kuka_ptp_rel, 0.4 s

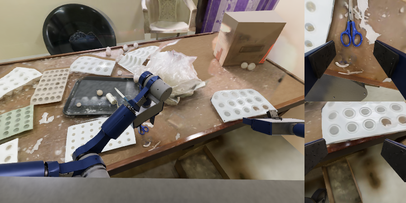R joints -105 -12 94 -139 48 51 69, 477 -458 109, 66 2 -75, 3 -100 0, 86. L joints -116 -132 126 -66 17 112 -84, 478 35 55, 5 4 -100, 62 -79 0, 65. Torso joints 205. Base. Camera 116 0 657, 65 1 -76, 1 -100 0

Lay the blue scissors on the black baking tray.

R: PTP_REL {A1 0.04, A2 0.05, A3 -0.02, A4 0.00, A5 0.00, A6 0.00, A7 -0.03}
L: PTP_REL {A1 4.64, A2 2.57, A3 1.67, A4 -3.55, A5 0.49, A6 -3.06, A7 0.58}
L: GRIP(61.6)
